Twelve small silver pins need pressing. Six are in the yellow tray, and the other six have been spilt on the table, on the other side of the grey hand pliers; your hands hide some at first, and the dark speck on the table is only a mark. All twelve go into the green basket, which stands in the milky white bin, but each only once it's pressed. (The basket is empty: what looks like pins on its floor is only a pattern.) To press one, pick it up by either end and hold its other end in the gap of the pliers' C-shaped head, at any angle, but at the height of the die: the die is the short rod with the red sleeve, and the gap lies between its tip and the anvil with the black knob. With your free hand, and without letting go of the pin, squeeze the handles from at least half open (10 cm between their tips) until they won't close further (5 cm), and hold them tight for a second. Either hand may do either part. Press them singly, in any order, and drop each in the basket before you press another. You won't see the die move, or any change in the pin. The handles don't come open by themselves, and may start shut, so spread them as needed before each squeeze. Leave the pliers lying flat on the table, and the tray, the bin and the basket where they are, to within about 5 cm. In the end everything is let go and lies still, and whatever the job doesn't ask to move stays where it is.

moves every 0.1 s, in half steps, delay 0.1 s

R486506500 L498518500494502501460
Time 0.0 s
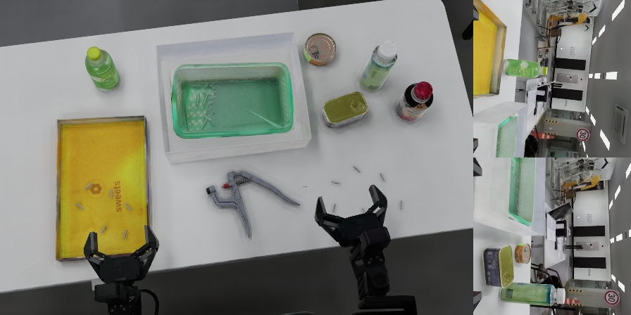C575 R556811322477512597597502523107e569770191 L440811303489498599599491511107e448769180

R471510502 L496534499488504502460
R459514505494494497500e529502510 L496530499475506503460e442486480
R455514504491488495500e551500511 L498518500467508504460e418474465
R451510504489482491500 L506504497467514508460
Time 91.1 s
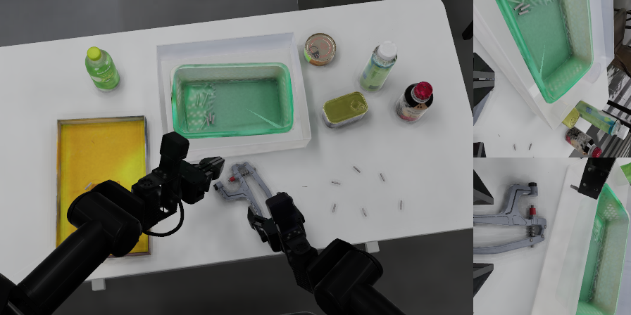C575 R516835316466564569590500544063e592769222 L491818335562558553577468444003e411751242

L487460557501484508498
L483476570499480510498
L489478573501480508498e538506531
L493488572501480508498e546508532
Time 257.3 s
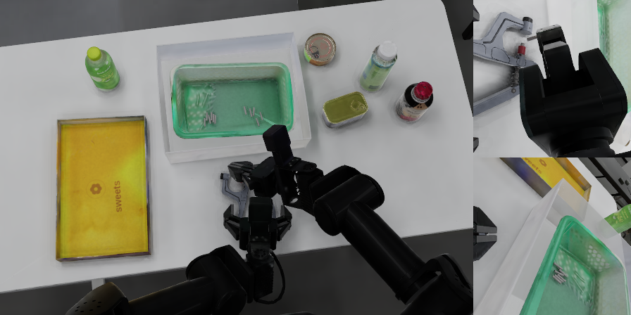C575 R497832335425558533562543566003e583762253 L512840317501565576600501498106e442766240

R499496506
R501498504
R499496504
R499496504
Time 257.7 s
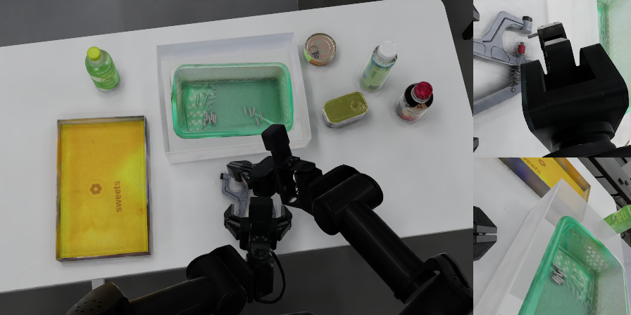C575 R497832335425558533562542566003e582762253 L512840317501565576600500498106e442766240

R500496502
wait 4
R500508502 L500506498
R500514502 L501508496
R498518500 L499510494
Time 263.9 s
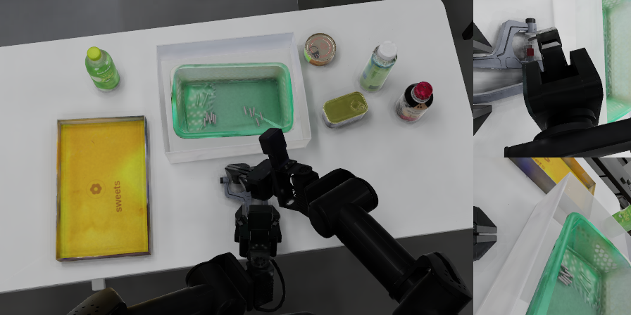C575 R496837335425558533562542566003e580762255 L512840313501564577600500499055e441767238

hold
hold
hold
hold
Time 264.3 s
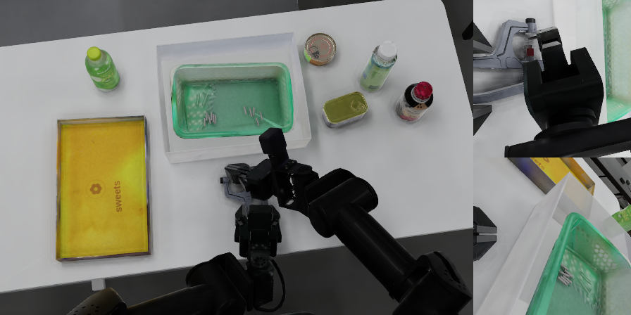C575 R496837335425558533562543566003e580762255 L512840313501564577600500499055e441767238

hold
R508470499 L500500500500500500514
R516442498502502498500 L500500500500500500508
R512452502 L500500500500500500505
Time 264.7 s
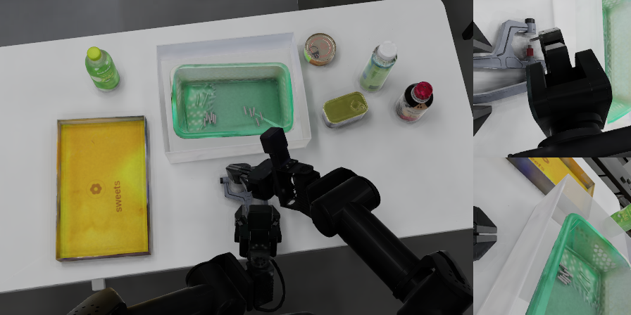C575 R497834335426558533563542566003e582762254 L512840313501564577600500499060e440767238

R514442500503506494500 L492472487
R522420501504512488500 L483442476500502500500
R528404532507514489500 L451432486502508500500
R534416551508516487500 L421432502506510499500
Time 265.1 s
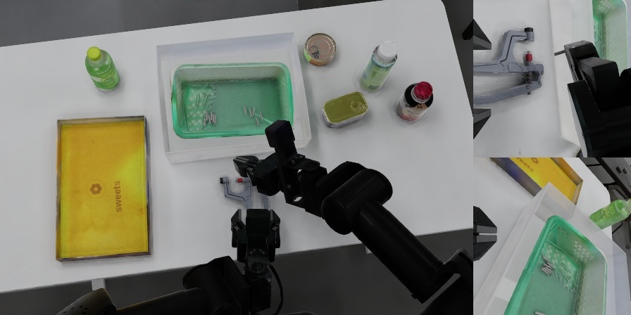C575 R502821336432562539570536562003e590760253 L510833309502564577600499498063e434765237

R530446564505514489500 L411448515506508501500
R519466569505510493500 L423462516504506501500
R520484567505510491500 L429464519504506501500
R511490542503506494500 L454476514
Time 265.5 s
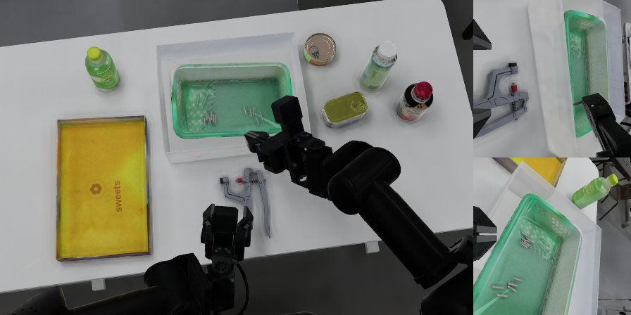C575 R508812348442566548578528556003e590757258 L495824311507562578600499492063e416759236

R507498543503506494500 L454476514504502502500e463480487
R511508556503510492500e463496523 L448470513504506501500e454472482
R512506566503512490500e456492529 L430470515504506501500
R505502541502506496500 L452482510
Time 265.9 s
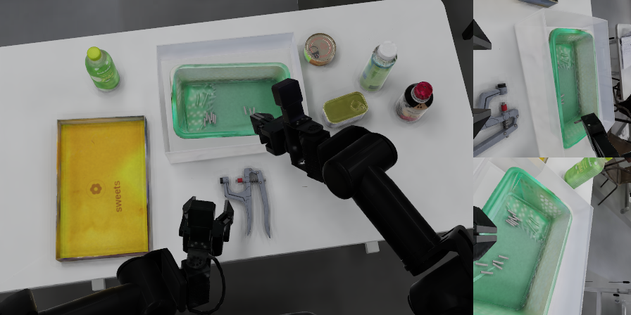C575 R511813359449568552583522552003e585755262 L485819313510560579599499488063e407753234

R502516534503506494500 L454478512502502500500
R503540541503510490500 L448470513502506498500
R495544540501510492500 L431468519504504501500
R495528524501506496500 L452478514
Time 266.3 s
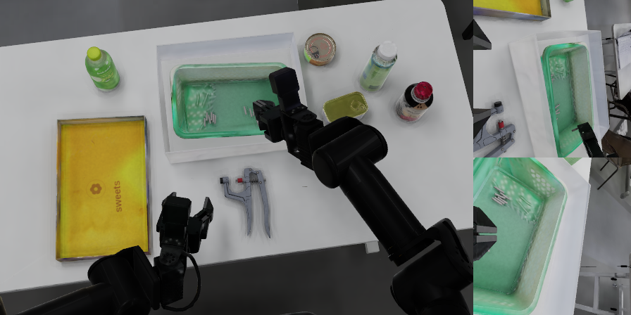C575 R512818367456569557587516547003e578754266 L475814314513560579599499485063e399746232

R494526515501504496500 L464480512504502501500
R495530511502504496500 L470480510
R491530507501504496500 L464480512502502500500
R491526505 L472482511
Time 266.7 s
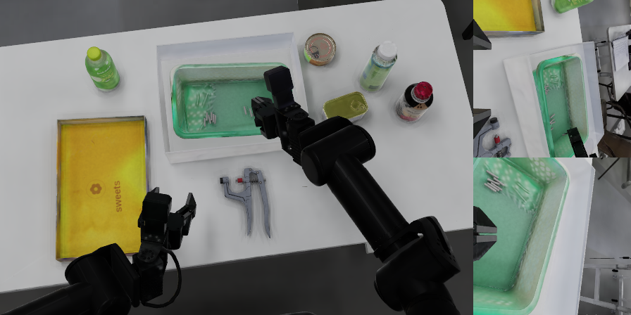C575 R511824371461570560589513544003e571753268 L467811316514559580599499483063e394741229

R491518505500502498500 L477486509502502500500
R496514503 L483488508
R496514503500502498500e491490509 L485488506
R496512503e491488511 L487488508
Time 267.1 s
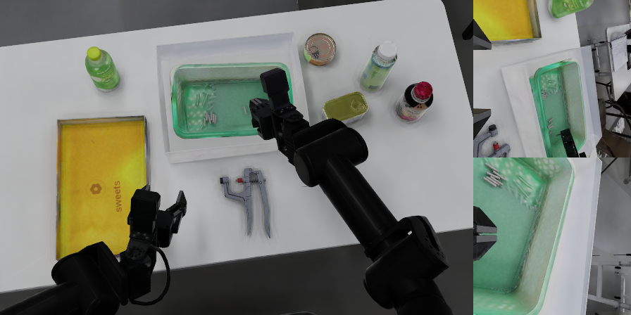C575 R511828372463570560590512542003e567752269 L463809317515559580598499482063e391738228

R498512504502500496500 L487490508504502501500
R496512503 L485490508
R494508499 L489492505
R496502499 L496494503
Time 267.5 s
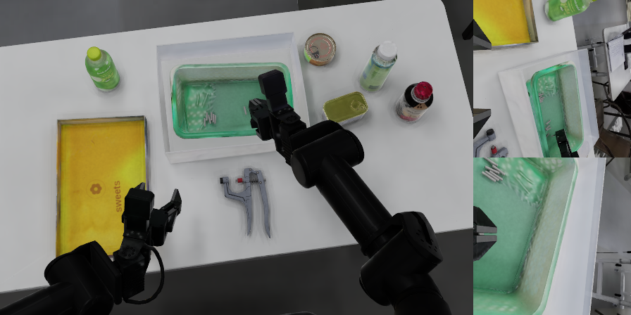C575 R510830373464571561591510541003e565751271 L460808317516558580598500481063e390736227

L501494504
L501496504
R496498499 L501496504
R496498499 L499496504
L500498502
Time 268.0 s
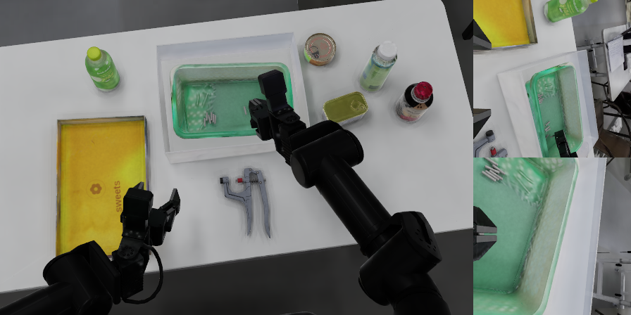C575 R511830373464571561591510541003e564751271 L460808317516557580598500481063e390736227

hold
hold
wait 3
R500500500500500498533
R500500500500500498533
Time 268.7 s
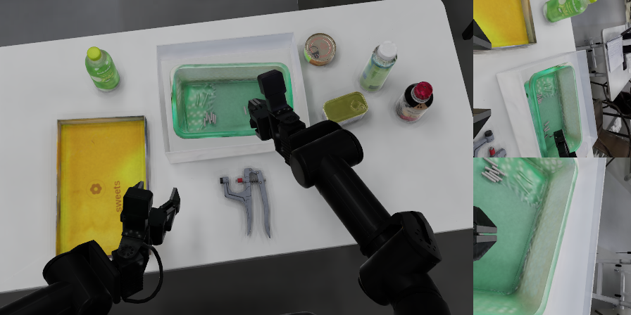C575 R510830373464571561591510541007e565751271 L460807318516557581598500481063e390736227

R508468487502502500523
R518438472504502499506
R537428450508504499500
R549432432508504499500
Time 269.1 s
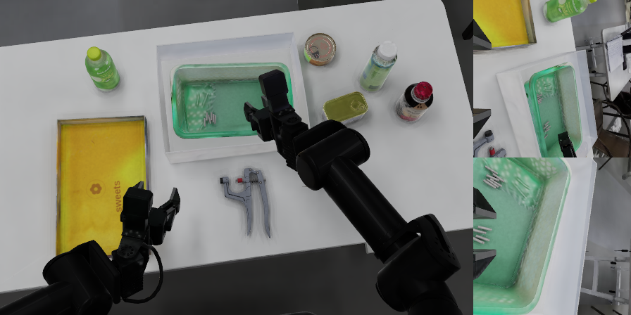C575 R512821369466569564591508540034e574754267 L460807318516557581598500481063e390736227

R552460428506504501500
R548482438508504501500
R546494437506504499500
R532500456
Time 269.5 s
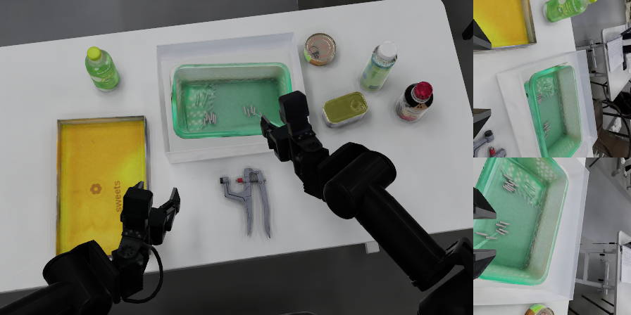C575 R521812357468565569592506538034e591758255 L460807318516557581598500481063e390736227

R532500458502502498500
R539496449506502499500
R548500438506504499500
R534504456
